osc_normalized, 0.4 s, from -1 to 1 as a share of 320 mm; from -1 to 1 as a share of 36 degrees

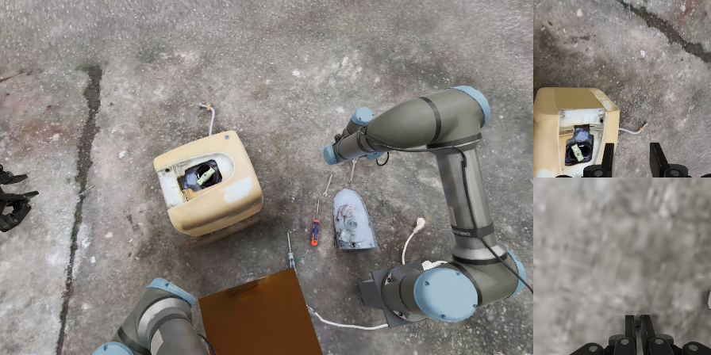R 619 -450 15, -1 0 -100, -90 -43 1, 8. L 372 447 724, 47 0 -88, 84 32 44, 32. Camera 99 25 1245, 35 -7 -93, -20 -98 0

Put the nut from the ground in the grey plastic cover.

[-0.025, 0.002, 0.113, -0.001, -0.004, 0.000, 0.99, 0.000, 0.000, 0.000, 0.000, 0.000, 0.000, 0.27]
